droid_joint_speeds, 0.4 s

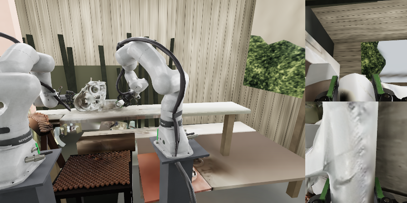R joints 43 51 -39 -101 106 120 -36, 687 -111 53, 30 70 -64, -23 -60 -76, 57. L joints 0 59 11 -82 -118 109 55, 822 261 111, 62 -78 -10, 3 -11 99, 51. Camera -705 -59 453, 93 -25 -26, -26 -97 0

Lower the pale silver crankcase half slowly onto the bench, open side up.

[-0.01, 0.00, 0.02, 0.00, -0.01, 0.01, 0.00, 0.81, 0.01, 0.00, -0.01, 0.00, 0.00, 0.00, -0.01, 0.87]
